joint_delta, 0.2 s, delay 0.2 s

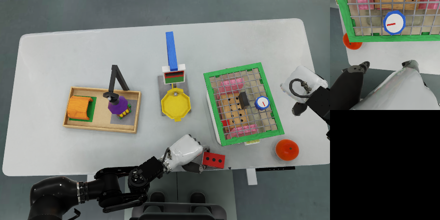R joints 108 -65 -31 103 -111 27 2, 411 -349 147, 5 -26 -97, 98 18 0, 60, tips 40 85 228, 50 164 224, 11 109 168, -6 123 161, -22 138 155. L joints -32 7 -7 -88 119 8 23, 256 -98 -33, -12 -69 -71, 98 -20 2, 43, tips -40 91 230, -50 152 230, -16 105 170, 1 120 164, 17 134 159. Camera 160 -10 869, 29 5 -96, 1 -100 -5

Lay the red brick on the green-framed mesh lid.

R500500500500500500500503t499500500i500500500l500500500 L415587431312387377509487m500500500
